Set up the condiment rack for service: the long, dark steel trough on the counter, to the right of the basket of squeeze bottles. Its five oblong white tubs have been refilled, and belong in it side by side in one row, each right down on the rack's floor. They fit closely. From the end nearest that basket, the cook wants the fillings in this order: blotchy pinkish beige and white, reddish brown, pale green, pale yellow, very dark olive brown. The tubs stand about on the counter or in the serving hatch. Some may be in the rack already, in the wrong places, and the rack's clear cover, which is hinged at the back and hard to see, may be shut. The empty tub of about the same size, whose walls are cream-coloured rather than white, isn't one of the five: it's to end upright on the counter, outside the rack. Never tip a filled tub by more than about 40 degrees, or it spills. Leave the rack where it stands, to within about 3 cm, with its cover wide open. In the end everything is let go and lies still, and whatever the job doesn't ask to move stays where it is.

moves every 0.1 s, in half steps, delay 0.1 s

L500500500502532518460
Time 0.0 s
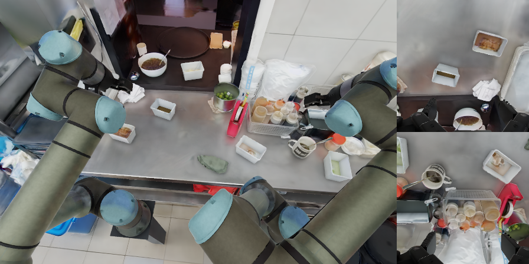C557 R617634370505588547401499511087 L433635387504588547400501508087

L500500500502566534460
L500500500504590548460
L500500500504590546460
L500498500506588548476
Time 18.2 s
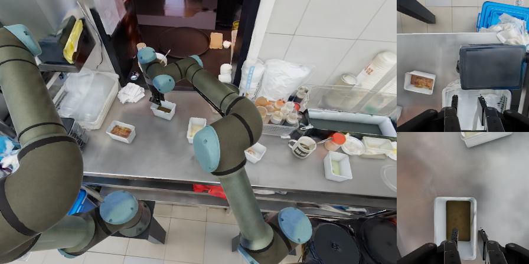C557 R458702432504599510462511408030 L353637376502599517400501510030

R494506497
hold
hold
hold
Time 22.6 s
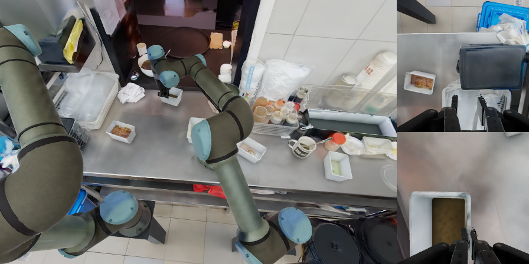C557 R467709451505599510463511408006 L353637376502599517400501510030

R572416445500534500494
R579426438502544500494
R581426438502544500494
R581428436502544500494
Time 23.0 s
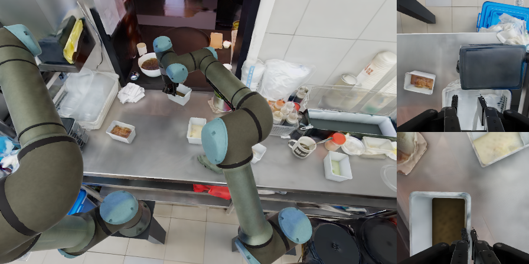C557 R479694440507599509445511417006 L353637376502599517400501510030

R581428438500542500494
R581430436500544500494
R583430436500544500494
R581430434502544500494
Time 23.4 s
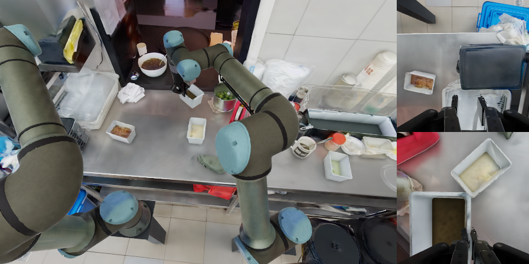C557 R496680427509599506422511439006 L353637376502599517400501510030

R583430436502542500494
R581430436502542500494
R581430436500544500494
R581432436500544500494
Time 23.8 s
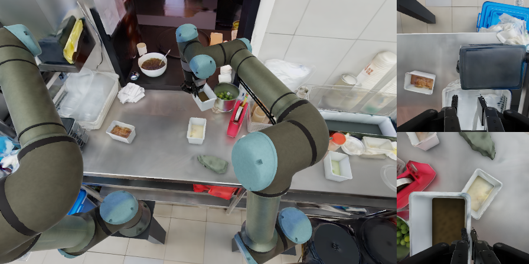C557 R508670416511599504410512459006 L353637376502599517400501510030

R579432436500542502494
R550456460500526502494
R522480483500512500494
hold
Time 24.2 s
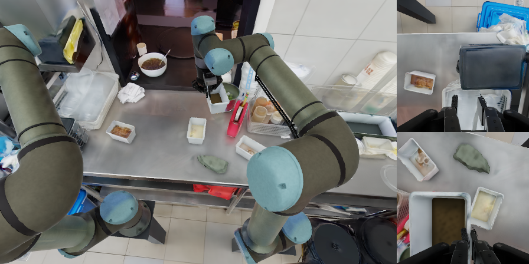C557 R520660406511599502403511480006 L353637376502599517400501510030

hold
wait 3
R511500505
R540500513
R587500524500504502494
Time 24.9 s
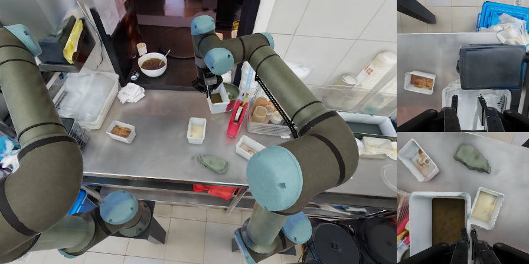C557 R522660407511599502403511480006 L353637376502599517400501510030

R634498528500508502494
R673498528500512502494
R704500522500512500494
R731502508502514502494
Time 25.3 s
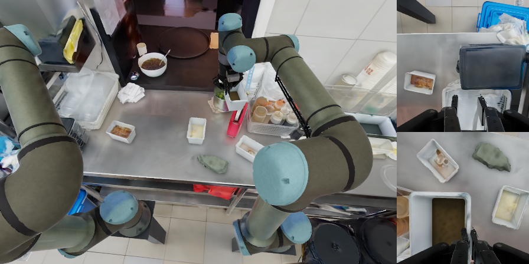C557 R551660412511599501402510486006 L353637376502599517400501510030

R746502488502514502494
R751506464502516502494
R749508440500516500494
R736512419500516500494
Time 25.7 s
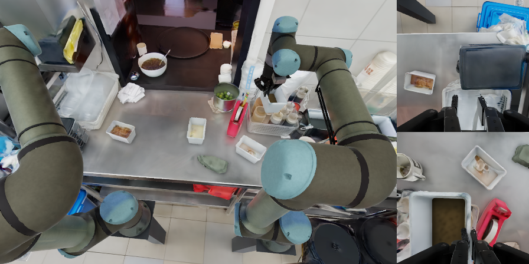C557 R597662407510600500401510496006 L353637376502599517400501510030

R720514403500514500494
R698516389502514498494
R673518382502514498494
R645518384500514498494
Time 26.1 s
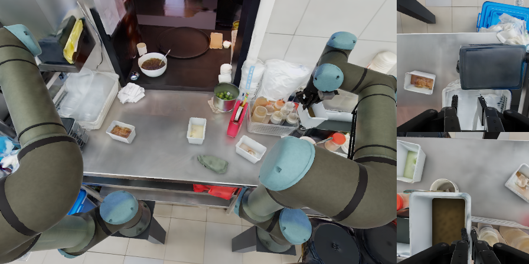C557 R631664391510599500401510503006 L353637376502599517400501510030

R616516393500512500494
R590514409500510500494
R562510430500506500494
R537506455
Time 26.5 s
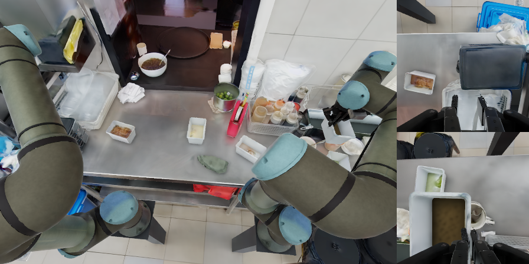C557 R652667372510599499401510511006 L353637376502599517400501510030

R514502480
R503500494
hold
hold
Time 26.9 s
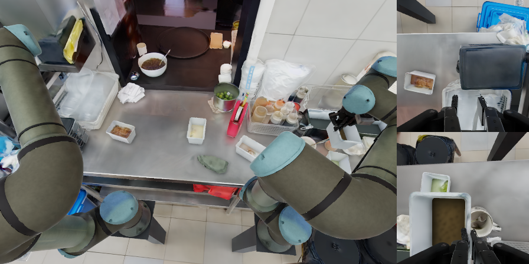C557 R655668368510599498401511511006 L353637376502599517400501510030

hold
R506498503
R528492517
R559486535
R591482553
R619484568
R644490577
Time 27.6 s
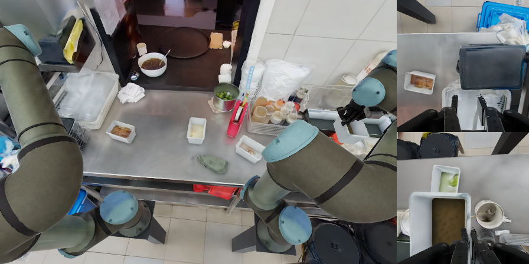C557 R670665377511599498401511511006 L353637376502599517400501510030

R663500583
R677514585
R687530584
R693548577
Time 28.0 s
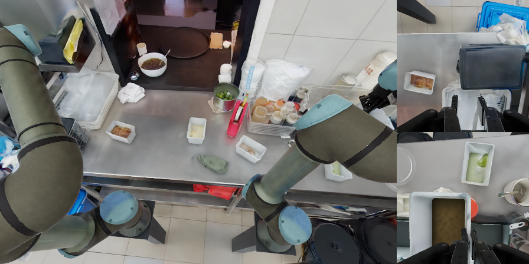C557 R697665391511599499401511511006 L353637376502599517400501510030

R689564568
R682578557
R667588546
R649590536
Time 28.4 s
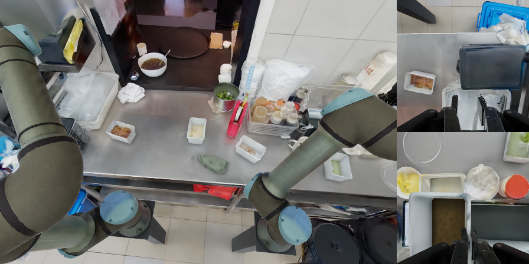C557 R736679404511599499401511511006 L353637376502599517400501510030

R626588525
R603578516
R574562509
R545540505
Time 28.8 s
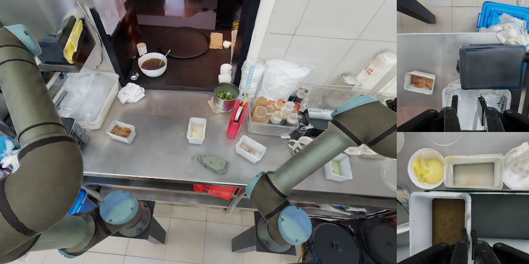C557 R756693408511599498401511511006 L353637376502599517400501510030

R520518502
R506506499
hold
hold
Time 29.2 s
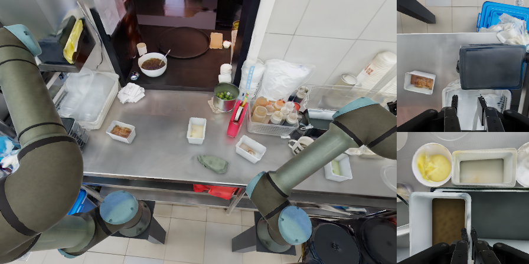C557 R758695408511599498401511511006 L353637376502599517400501510030

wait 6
R498544502
R494624501
R490654499
R490598499
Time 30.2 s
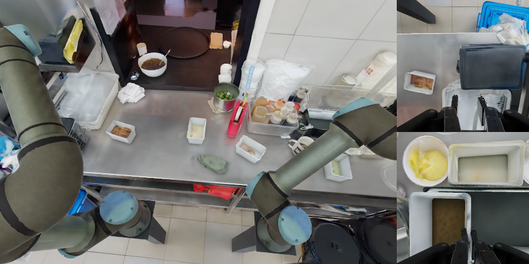C557 R758712408510599498401510511006 L353637376502599517400501510030

R496528500
hold
hold
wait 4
R498498502498500500524
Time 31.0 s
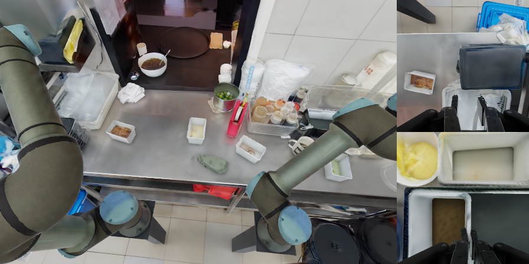C557 R757716408510599498401510511006 L353637376502599517400501510030

R498498502498500500524
R500498502498500500524
R500502500500500500515
R498470498
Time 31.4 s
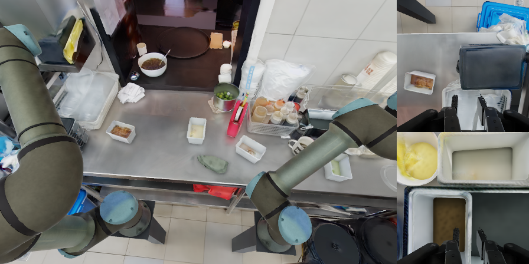C557 R757716408510599498401510511030 L353637376502599517400501510030

R494438499
R461404495
R432398490
R402404486
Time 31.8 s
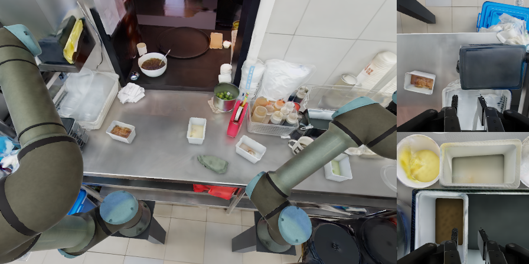C557 R751703407510599498401510511030 L353637376502599517400501510030

R399414484
R393418483
R395418482
R393418483
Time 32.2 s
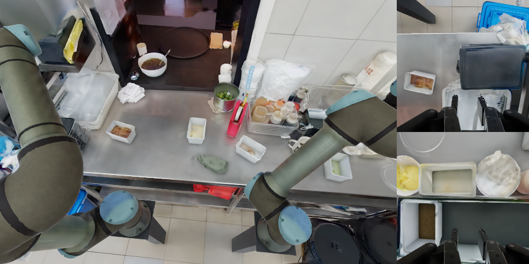C557 R732688404510599498401510511030 L353637376502599517400501510030

R393420483
R393420483
R393420483
R393418483502498500500
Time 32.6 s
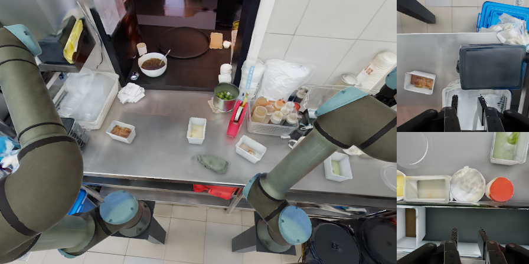C557 R712674401510599498401510511030 L353637376502599517400501510030

R393420483
R393420483
R393422483
R393420483
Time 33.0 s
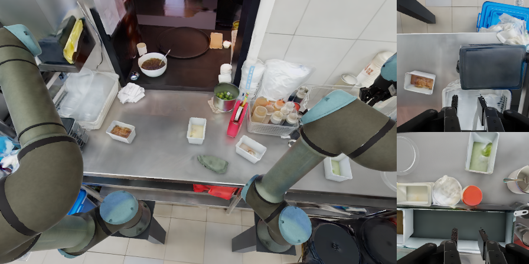C557 R693660398510599499401510510030 L353637376502599517400501510030

R393420483
R395422482
R395422480
R434452488
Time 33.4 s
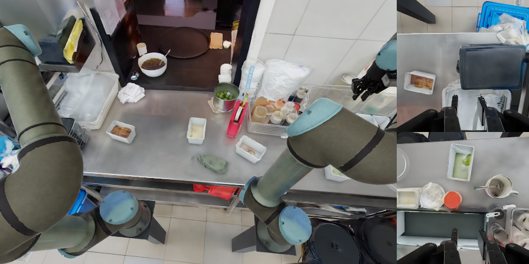C557 R673646395510599499401510510030 L353637376502599517400501510030

R471476495
hold
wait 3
R493502507
R469514528
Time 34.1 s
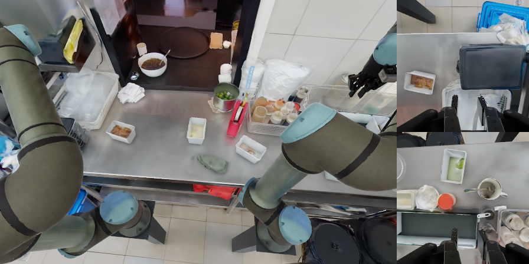C557 R670643394510599499401510510030 L353637376502599517400501510030

R433530559
R391548586
R351562605500500502500
R314576613
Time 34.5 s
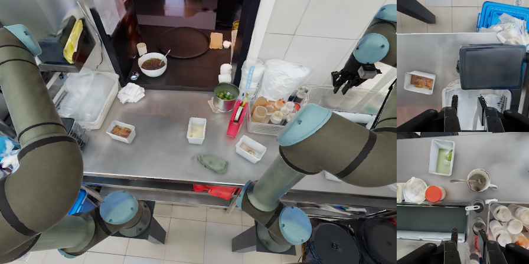C557 R656649406510599499401510510030 L353637376502599517400501510030

R276586612
R242596600500500502500
R213600577
R314566541
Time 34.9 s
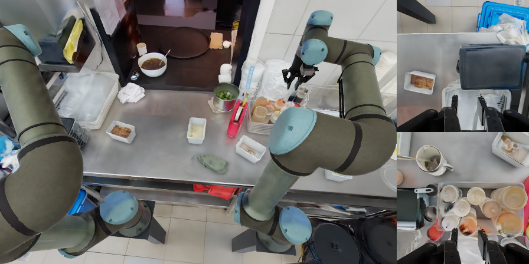C557 R613665425509600499401509511030 L353637376502599517400501510030

R303568520
R269580502
R296570498
R306566479
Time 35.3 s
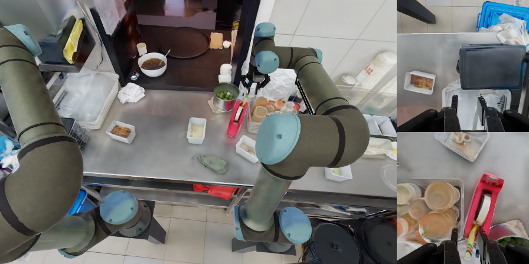C557 R567680429509600499401509510030 L353637376502599517400501510030

R285574457
R310566458
R334560445
R328564430498500498500
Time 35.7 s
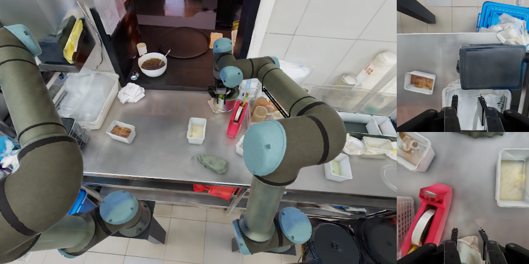C557 R538690423509600499401509511030 L353637376502599517400501510030

R285578401
R334564407
R380548424500500498500
R430532450
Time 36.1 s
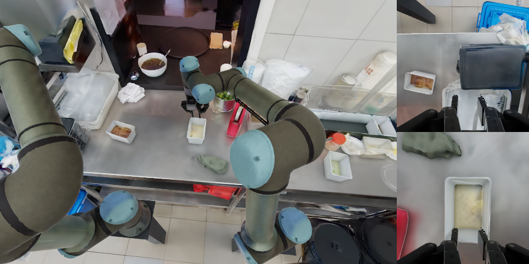C557 R503703406510599499401510510030 L353637376502599517400501510030

R471516479
R495506495
hold
hold
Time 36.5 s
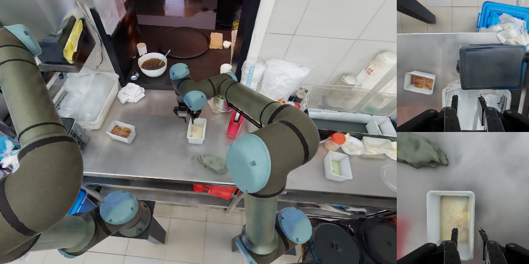C557 R499704403511599498401511510030 L353637376502599517400501510030

hold
R498534502
R499596506
R498620504
R500578502
R500522500
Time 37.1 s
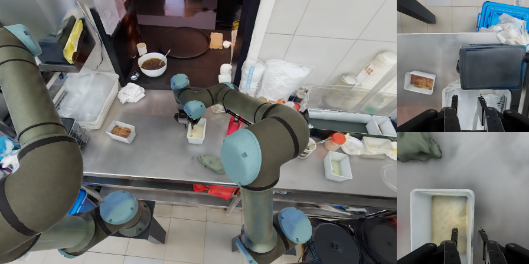C557 R499719404511599498401511510030 L353637376502599517400501510030

hold
hold
hold
R500500500500502500470
R500500500500502500470
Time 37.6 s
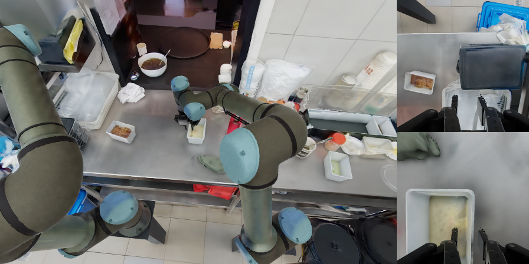C557 R499721404511599498401511511030 L353637376502599517400501510030

R500498500500502500470
R500498500500500500485
R500468502
R500438502
